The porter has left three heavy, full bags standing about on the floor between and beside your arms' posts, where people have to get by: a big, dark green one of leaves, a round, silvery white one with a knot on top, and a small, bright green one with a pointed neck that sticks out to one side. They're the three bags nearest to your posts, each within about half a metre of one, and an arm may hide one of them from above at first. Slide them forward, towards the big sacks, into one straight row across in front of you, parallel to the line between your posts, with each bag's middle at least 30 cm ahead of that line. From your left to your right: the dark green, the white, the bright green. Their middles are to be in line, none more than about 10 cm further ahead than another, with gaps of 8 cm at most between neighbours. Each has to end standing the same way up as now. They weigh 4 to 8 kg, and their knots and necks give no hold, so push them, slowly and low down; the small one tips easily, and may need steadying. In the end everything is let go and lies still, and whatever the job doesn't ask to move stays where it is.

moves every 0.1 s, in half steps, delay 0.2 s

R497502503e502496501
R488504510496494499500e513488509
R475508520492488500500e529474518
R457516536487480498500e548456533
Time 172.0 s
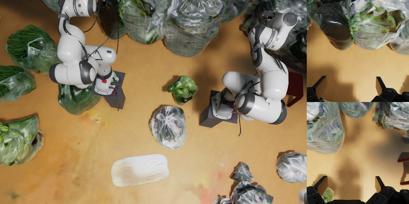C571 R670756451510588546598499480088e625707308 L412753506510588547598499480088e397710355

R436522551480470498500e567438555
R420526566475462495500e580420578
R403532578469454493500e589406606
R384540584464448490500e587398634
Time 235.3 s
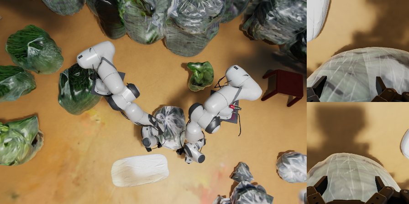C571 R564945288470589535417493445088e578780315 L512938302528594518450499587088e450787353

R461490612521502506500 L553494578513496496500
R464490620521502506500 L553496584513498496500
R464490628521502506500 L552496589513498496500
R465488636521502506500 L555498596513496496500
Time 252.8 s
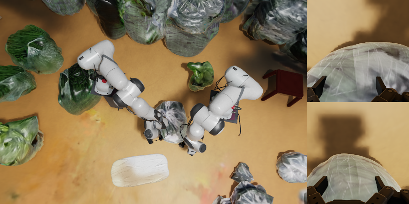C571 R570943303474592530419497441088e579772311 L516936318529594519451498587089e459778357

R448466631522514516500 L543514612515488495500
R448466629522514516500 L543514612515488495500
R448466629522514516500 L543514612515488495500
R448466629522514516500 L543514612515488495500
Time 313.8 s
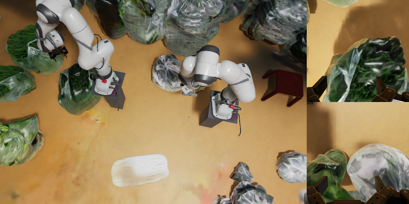C571 R578883414504594534401500513088e569719371 L299858467490598482581519555088e366700452

L504502499
hold
hold
hold
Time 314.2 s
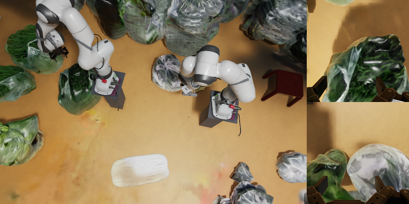C571 R578883414504594534401500513088e569719371 L300859466490598482582518554088e366700451

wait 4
L494502494500496500500e498502499
L487502472502486499500e490500488
L476500436502468499500e480500475
L463500394504448499500e468500456
L459500354506426498500e459498435
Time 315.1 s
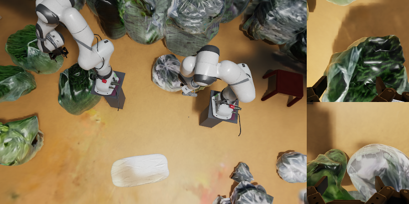C571 R578883414504594534401500513088e569719371 L299858464491598483579518558088e365700449

L462500321505408496500e455498415
L474498301506392494500e457496400
L487496288508382493500e462494388
L503494284510374493500e471494379
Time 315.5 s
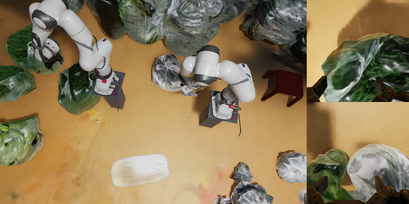C571 R578883414504594534401500513088e569719371 L293859438499599484550515586088e360699439

L517492283512370492500e482494374
L532492289513368494500e492494371
L543490299515368493500e503496374
L552490315515372493500e513496379
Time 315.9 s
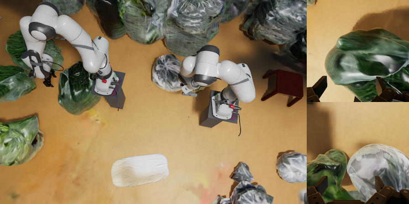C571 R578883414504594534401500513088e569719371 L295858403509599492488509599088e356698421

L558490334515378493500e522498389
L558490357515388495500e528498399
L555490380515400495500e530500415
L548492406513414496500e529500430
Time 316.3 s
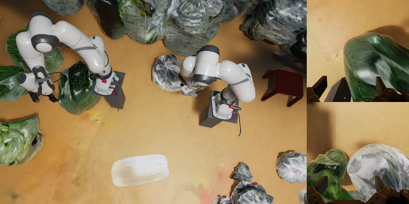C571 R578883414504594534401500513088e569719371 L306857373511599506433503574088e358697404

L536492433511432496500e523500447
L517494461510452497500e515502466
L502496485507470496500e505502482
L490496501505484496500
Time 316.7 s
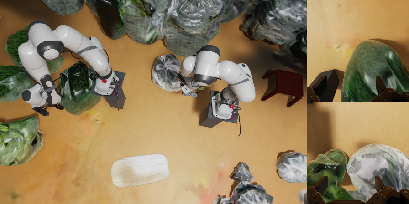C571 R578883414504594534401500513088e569719371 L314856359507599515411499545088e363697395

L485498507503490497500
L485498507503492497500
L490498503503492497500
L492498500503494497500
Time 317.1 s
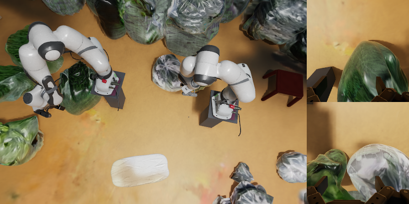C571 R578883414504594534401500513088e569719371 L314856359506598516409499541088e363697393

L493500498
L495502497
L498504499
L499506498
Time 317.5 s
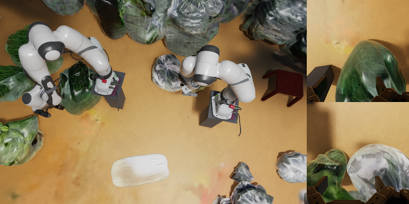C571 R578883414504594534401500513088e569719371 L313855359507598518408499538088e363697393

L502506499
L501506498
L501506498
L501506498
L501504498
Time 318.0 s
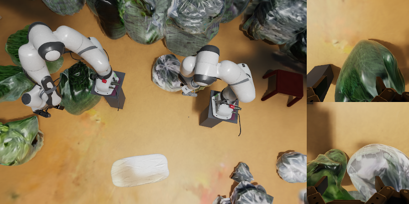C571 R578883414504594534401500513088e569719371 L313855359507598518407499538088e363697393

hold
hold
hold
hold
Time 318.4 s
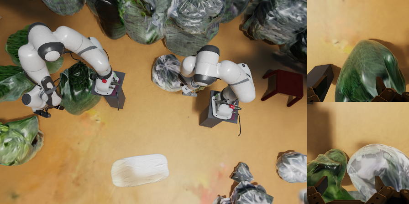C571 R578883414504594534401500513088e569719371 L313856359507598518407500538088e363698393

L483522493502502499500
L468548485503502497500
L454570481505502496500
L448588480509504495500
L447596483511504495500
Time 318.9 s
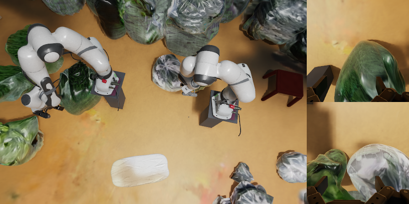C571 R578883414504594534401500513088e569719371 L310859358508598519408500538088e359701391

L447598483511504496500
L449600484513504496500
L450600488513504496500
L453598489514506498500
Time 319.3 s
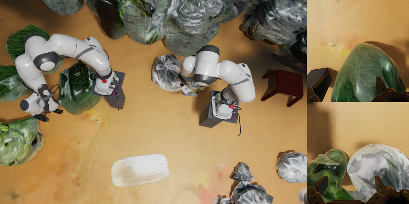C571 R578883414504594534401500513088e569719371 L304872355511597522408501539088e351713385

L456600493514506498500
L461602495514506498500
L463604497514506498500
L468606499514504498500
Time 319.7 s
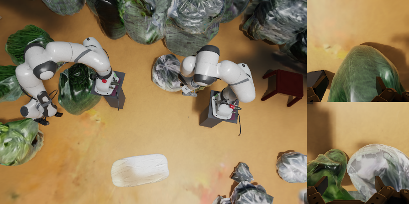C571 R578883414504594534401500513088e569719371 L299885354514595527409502541088e344726379

L473608502514504498500
L476606505514504498500
L480606508512504498500
L481606512512504498500
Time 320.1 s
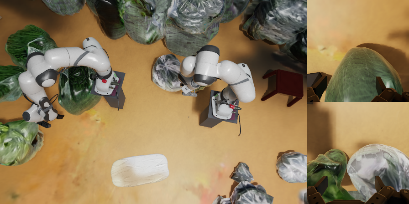C571 R578883414504594534401500513088e569719371 L296900355516593532409502542088e340741376

L483606514512502498500
L484606517514502498500
L487606519514502498500
L487604521512502498500
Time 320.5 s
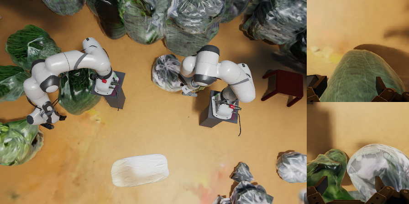C571 R578883414504594534401500513088e569719371 L295914357519591536409502542088e338756374

L491606524512502498500
L491604526510502499500
L494598527510502499500
L491576519508502500500
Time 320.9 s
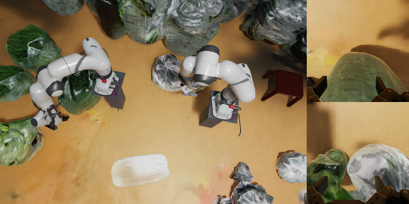C571 R578883414504594534401500513088e569719371 L295928361520589541409501542088e338771373

L496564520
L498552520
L500542521
L503536522
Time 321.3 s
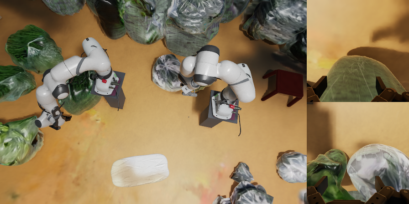C571 R578883414504594534401500513088e569719371 L295939364521588543409500542088e340783375

L504530520
L503526516
L502524514
L500522513
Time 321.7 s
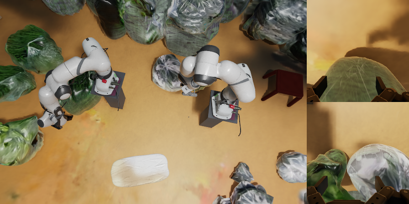C571 R578883414504594534401500513088e569719371 L297943367521587545409500542088e341788376

L500524515
L500522515
L499520511
L498516507
